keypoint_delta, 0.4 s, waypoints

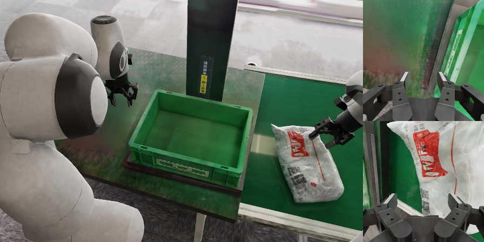R 516 848 614, -53 85 -8, 85 52 -8, 85. L -215 725 702, -2 100 2, 100 2 -4, 46. Camera 939, 0 76 65, 100 0 0

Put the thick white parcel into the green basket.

R635575463479462519459491543 L464495537506498476503501511
